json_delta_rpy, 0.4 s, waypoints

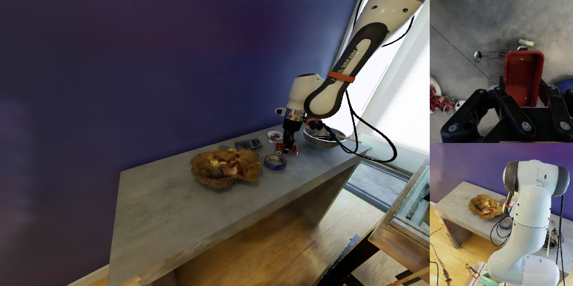R 472 143 28, 1 1 -100, -67 74 0, 51. Camera 135 744 445, 74 -42 -53, -51 -86 -3

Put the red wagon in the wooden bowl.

{"arm": {"position": {"x": 0.9, "y": 6.3, "z": 65.0}, "rotation": {"roll": 0.0, "pitch": 0.2, "yaw": 2.8}, "grip": 0.12}}
